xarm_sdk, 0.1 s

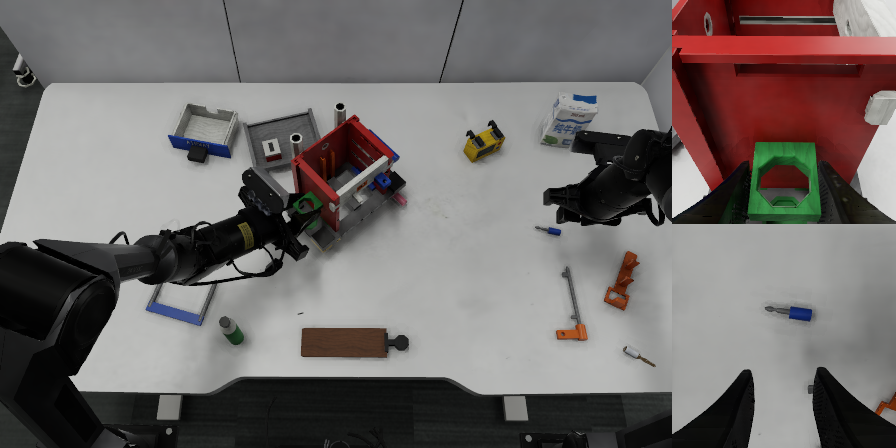R 350 -344 113, 16 3 -99, -8 -100 -4, 31. L 367 72 94, 58 -65 -49, -75 -67 0, 32. Camera -14 16 840, 43 1 -90, 2 -100 0
right.set_servo_cartesian([349.6, -343.7, 112.8, -177.5, -8.8, -4.8])
right.set_gripper_position(265)
left.set_servo_cartesian([367.1, 71.8, 94.1, 179.9, -60.5, -48.2])
left.set_gripper_position(272)

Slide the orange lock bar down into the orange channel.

right.set_servo_cartesian([313.8, -380.7, 104.7, -178.3, -4.8, -12.3])
right.set_gripper_position(270)
left.set_servo_cartesian([367.1, 71.8, 94.2, 179.9, -60.5, -48.2])
left.set_gripper_position(0)
